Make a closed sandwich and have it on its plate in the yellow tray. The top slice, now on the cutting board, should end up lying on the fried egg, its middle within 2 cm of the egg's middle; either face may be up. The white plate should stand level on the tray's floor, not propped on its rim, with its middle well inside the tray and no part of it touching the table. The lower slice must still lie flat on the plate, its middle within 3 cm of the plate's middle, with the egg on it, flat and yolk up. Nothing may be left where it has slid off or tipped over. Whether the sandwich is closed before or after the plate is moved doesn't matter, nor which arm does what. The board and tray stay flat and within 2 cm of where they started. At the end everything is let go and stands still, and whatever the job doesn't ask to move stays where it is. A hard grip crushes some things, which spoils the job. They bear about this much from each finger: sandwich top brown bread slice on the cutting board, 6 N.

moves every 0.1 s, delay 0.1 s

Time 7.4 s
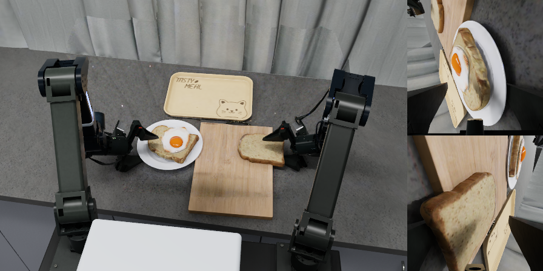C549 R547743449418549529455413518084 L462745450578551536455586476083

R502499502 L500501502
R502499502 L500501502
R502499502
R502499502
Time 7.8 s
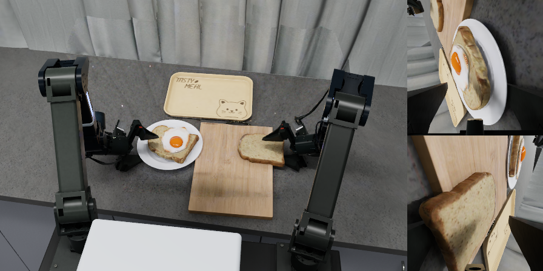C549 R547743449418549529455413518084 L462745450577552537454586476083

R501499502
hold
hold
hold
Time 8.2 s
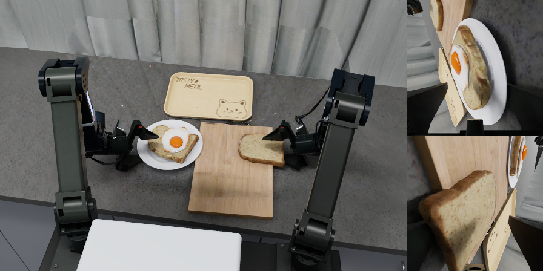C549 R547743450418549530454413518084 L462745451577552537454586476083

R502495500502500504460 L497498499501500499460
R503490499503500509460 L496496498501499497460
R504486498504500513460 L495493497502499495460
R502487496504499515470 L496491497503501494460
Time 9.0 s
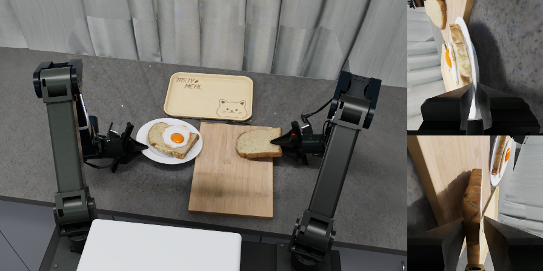C549 R549739450412536532466407512020 L458744449578548541459588475005

L505486499504503493500
L506484500505503491496
L505482501506503490496
L504481501506504490496
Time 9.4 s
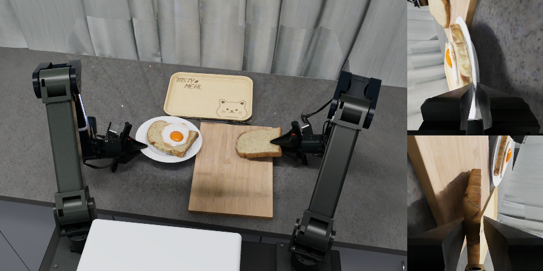C549 R549738450412535532467406512020 L458743450579544542462590477005

L504481500506504490496
L505481499506504490496
L505481500506503490496
L505485499505504492496
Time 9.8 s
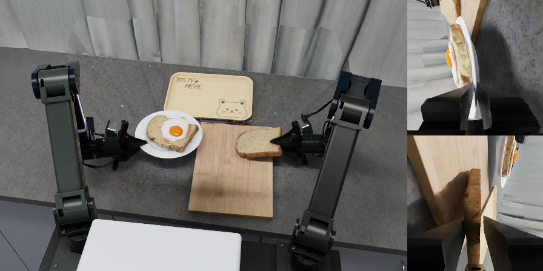C549 R549738450412535532468406512020 L458739451582536544470593481005

L504488498503504495496
L503490497503504496496
L503490498503504496496
L503489499504504496496
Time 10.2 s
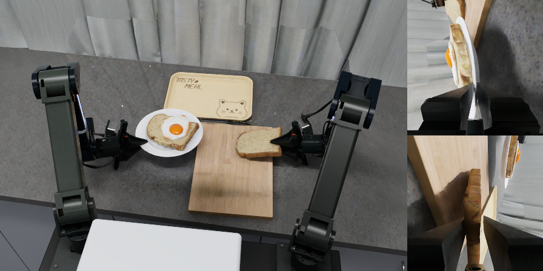C549 R549738450412535532468406512020 L458739451583534544471594481005

L504490498504504496496
L503492499503503497496
L501495500
L500497500
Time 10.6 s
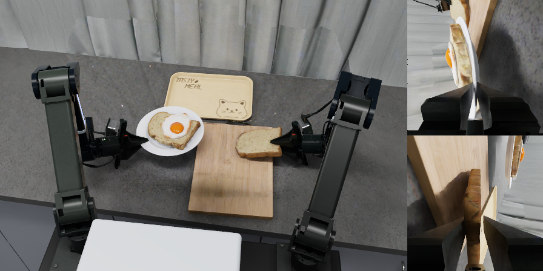C549 R549738449412535532468406512020 L459737450585531543474595484005

hold
hold
hold
R500500500500500500495
R500499500500500500495
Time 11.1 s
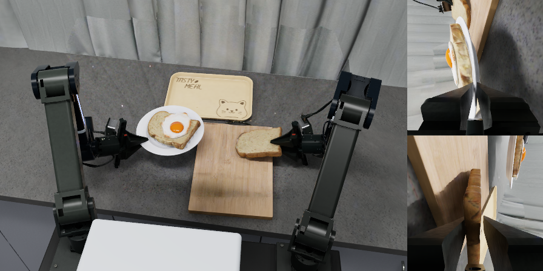C549 R549738449412535532468406512019 L459736450585530543474595485005

R500498500
R500498500
R500498500
hold
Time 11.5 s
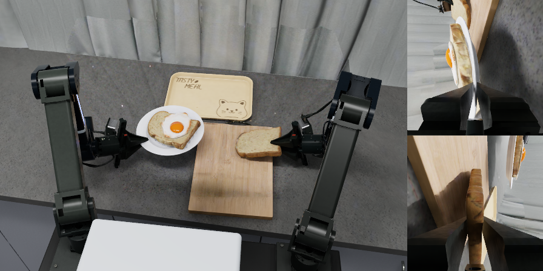C549 R548738449412534532468406513016 L459736450585530543474595485005

hold
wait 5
R500497501 L503500505500499500496
R499494501501501501500 L506500510
R498490503501502501500 L512501520500497501496
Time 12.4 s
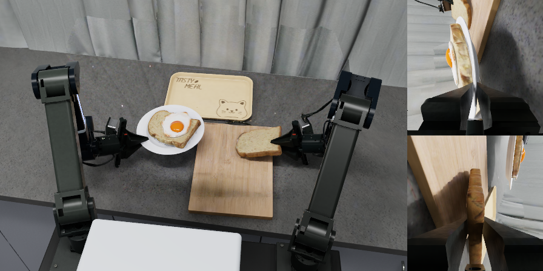C549 R548737449412534532468406512016 L460736451586529542475596485005

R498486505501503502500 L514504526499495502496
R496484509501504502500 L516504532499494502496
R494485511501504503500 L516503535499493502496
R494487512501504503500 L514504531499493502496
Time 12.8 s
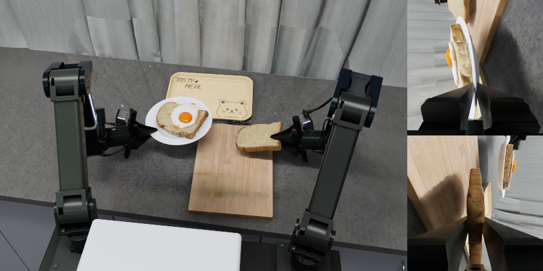C549 R548732451413533536470405513016 L466735461585529544475596484005

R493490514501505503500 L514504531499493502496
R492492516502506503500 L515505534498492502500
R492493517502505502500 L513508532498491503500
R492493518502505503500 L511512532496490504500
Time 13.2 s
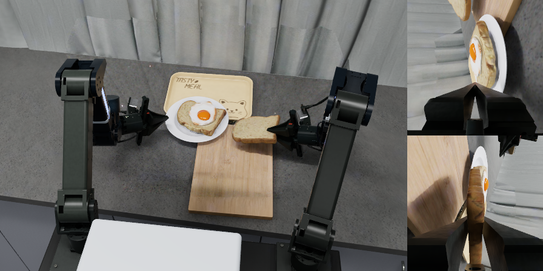C549 R545729455414530542474404514016 L474733472583528547476596486000

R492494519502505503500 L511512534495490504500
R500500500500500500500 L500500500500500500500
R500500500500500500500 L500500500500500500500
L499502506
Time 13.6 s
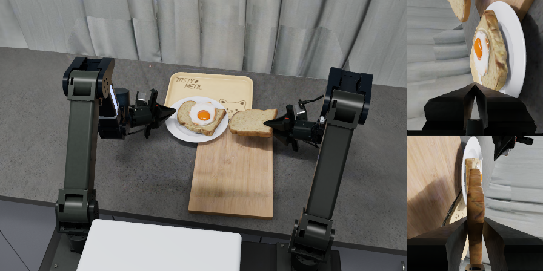C549 R543728458415527545476404514016 L478732477583528548476596485000

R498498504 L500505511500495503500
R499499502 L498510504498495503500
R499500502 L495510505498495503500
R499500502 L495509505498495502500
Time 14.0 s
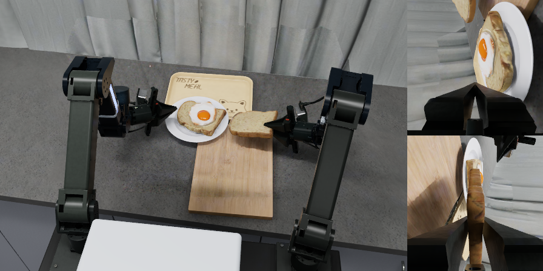C549 R543728458415527545477404515016 L479731478584526547477596487000

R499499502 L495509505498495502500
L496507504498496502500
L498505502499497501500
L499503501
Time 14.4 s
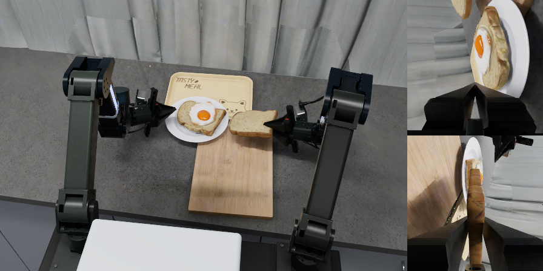C549 R543728458415527545477404514016 L478733479582529549476596485000

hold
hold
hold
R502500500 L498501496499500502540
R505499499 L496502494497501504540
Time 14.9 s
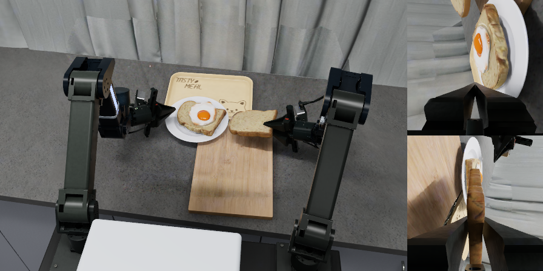C549 R543728459415527545477404514016 L478733479581529550475596484006

R507499498 L493502491496501506540
R508499498 L490501490497501507540
R507499498 L489503488496501508538
R507499498 L490503488496502508522
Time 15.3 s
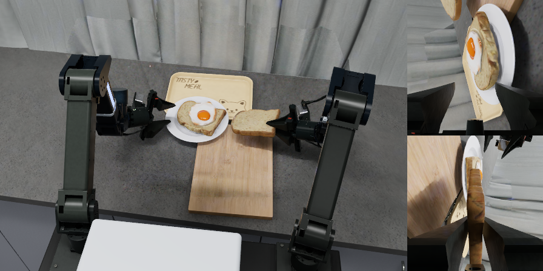C549 R545727459415527545477404514016 L476734476580538547469593479069

R507499498 L491504488496502508507
R506499497 L491506489495501509500
R506500497 L493511491495501509500
R507500497 L496515493496501508500
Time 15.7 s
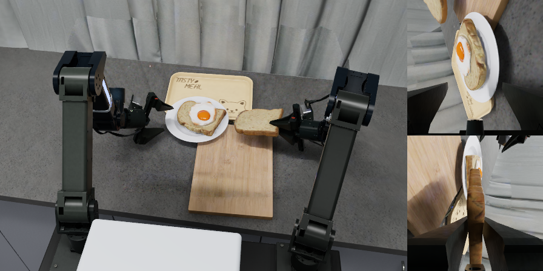C549 R547726458415527545476404513016 L473737471576548543459587474083

R505500498 L500519497497501507500
R502501497 L504522501498501505500
R500502498 L503515501499501503500
R500501498 L504506503
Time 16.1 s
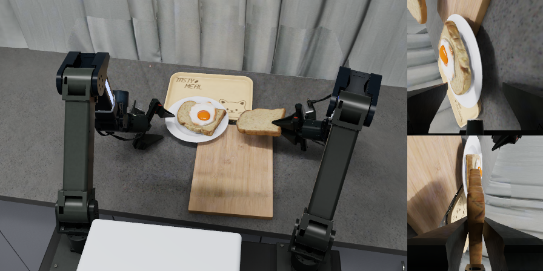C549 R549726458415527545476404513016 L473744470573556540452583471083

R500501498 L507500506
L511500507
L512500507
L510499507
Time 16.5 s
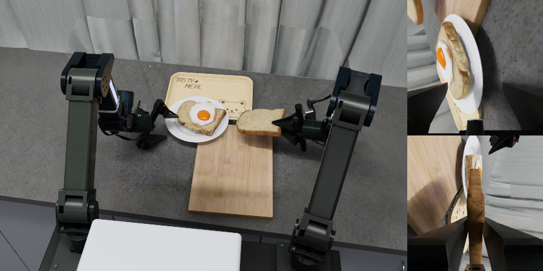C549 R549726458415527545477404513016 L476745471573556539451583472083

L508499505
L506499505
L507500505
L507500505
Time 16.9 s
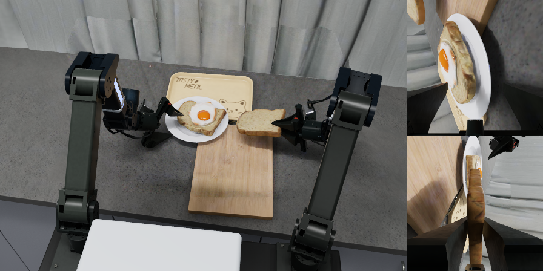C549 R549726458415527545477404514016 L479745473573556540451583472083

L507500505
L504499504
L501499502
hold
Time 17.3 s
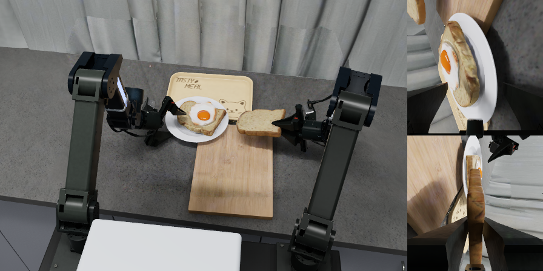C549 R549726458415527545477404514016 L481745474573556540451583472083

hold
hold
L498496500501500497460
L496492499502501495460
L495489498503502493460
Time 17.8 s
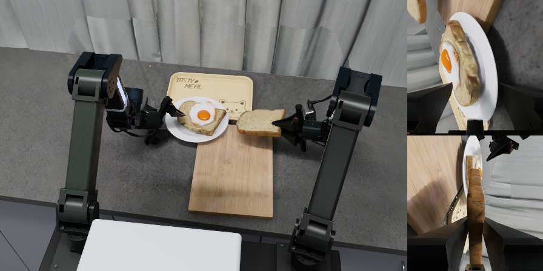C549 R549726458415527545477404514016 L481744474573555540453584472059

L496487497504503492460
L497485497505503492464
L497485497505503491481
L500488498503503493500
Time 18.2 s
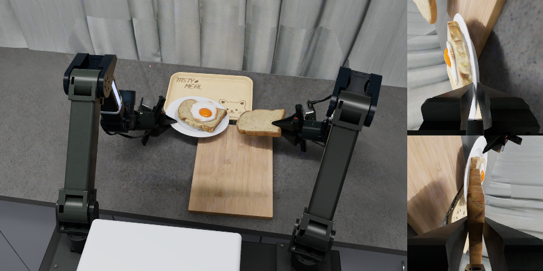C549 R549726458415527545477404514016 L478742473577548541459587475005

L503487500504504494500
L505487500504504494500
L505487500505504493496
L505484502507503489496
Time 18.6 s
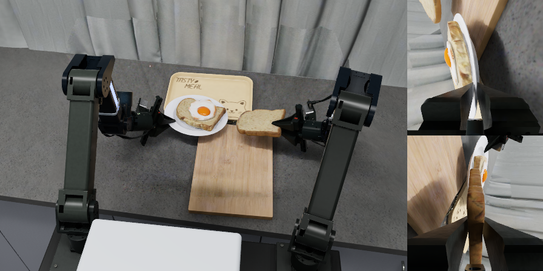C549 R549726458415527545477404514016 L478741473579545542462589476005

L505481502509503485496
L504482501508503489496
L504484500506504494496
L504488500504504497496
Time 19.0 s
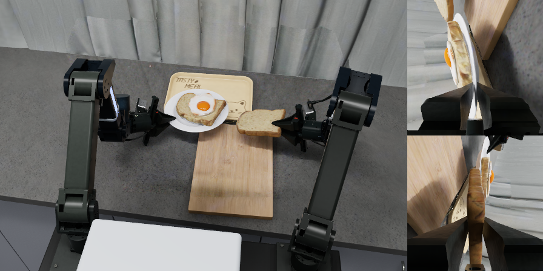C549 R549726458415527545477404514016 L478739474583534545472594480005

L503490499503504497496
L503490499503503497496
L503490499503503497496
L502492500503503498496
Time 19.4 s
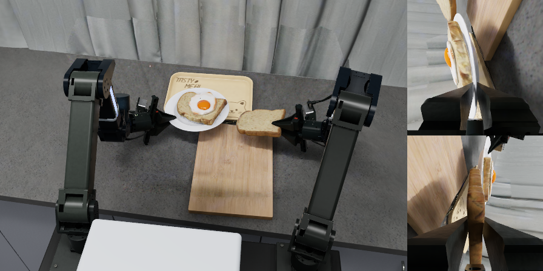C549 R549726458415527545477404514016 L479737474584532544473595482005

L501495500
L500497501
hold
hold
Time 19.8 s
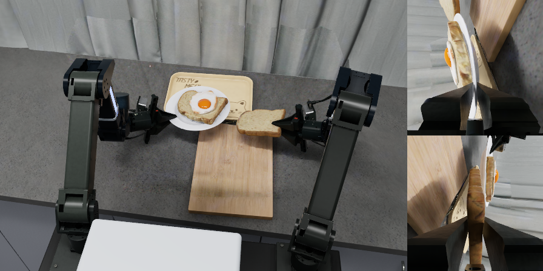C549 R549726458415527545477404514016 L479736474585530543475595484005

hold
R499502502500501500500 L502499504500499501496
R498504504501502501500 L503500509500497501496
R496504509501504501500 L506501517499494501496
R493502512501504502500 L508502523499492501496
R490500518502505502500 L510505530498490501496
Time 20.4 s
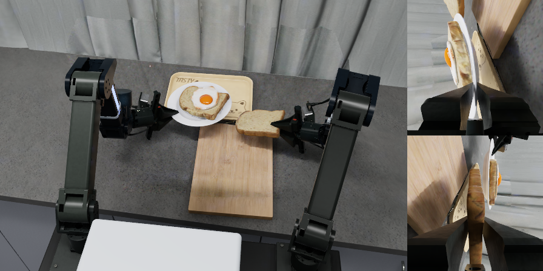C549 R548728459416525548479403514016 L481735479584530546475595485004

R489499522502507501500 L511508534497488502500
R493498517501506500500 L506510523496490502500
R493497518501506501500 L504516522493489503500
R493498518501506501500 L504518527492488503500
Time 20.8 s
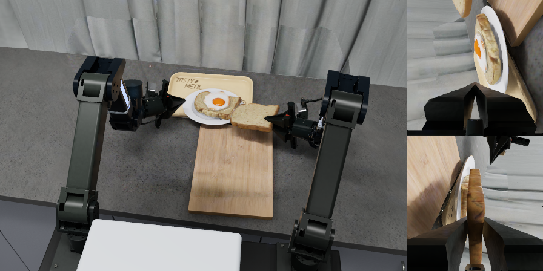C549 R544727465418522553483402513016 L486732490580528554476596485000

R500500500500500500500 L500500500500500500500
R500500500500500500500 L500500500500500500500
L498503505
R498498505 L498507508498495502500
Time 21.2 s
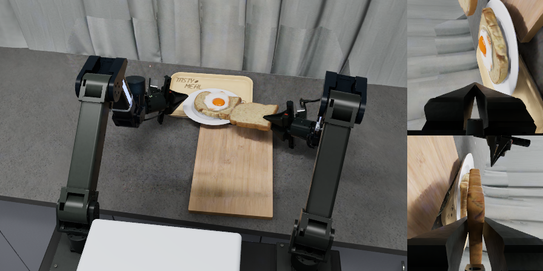C549 R543728466418521554484402514016 L488730493580526554477596488000

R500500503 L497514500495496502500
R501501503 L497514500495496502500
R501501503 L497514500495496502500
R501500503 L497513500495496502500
